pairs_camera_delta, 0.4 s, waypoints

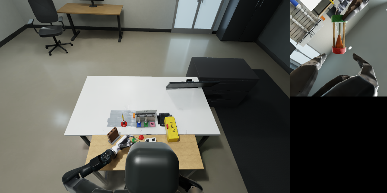R -13 314 930, -30 -82 49, -65 -20 -73, 55, tips 4 88 179, 5 159 194, -8 97 125, -27 96 127, -46 98 126. L -80 314 983, 88 -29 -39, 12 -65 75, 34, tips 37 95 157, 40 152 167, 39 104 106, 57 107 99, 74 111 95. Camera 1144, 3 -66 -75

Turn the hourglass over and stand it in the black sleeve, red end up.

R: position x=-12 y=-31 z=+16 rotation rx=+0.3 ry=+1.1 rz=-0.5 grip=+5 thumb thumb_x=+0 thumb_y=+0 thumb_z=+0 index index_x=+0 index_y=-1 index_z=+0 little little_x=+0 little_y=+0 little_z=+0 | L: position x=+0 y=+0 z=+0 grip=-9 thumb thumb_x=+0 thumb_y=+0 thumb_z=+0 index index_x=+0 index_y=+0 index_z=+0 middle middle_x=+0 middle_y=+0 middle_z=+0
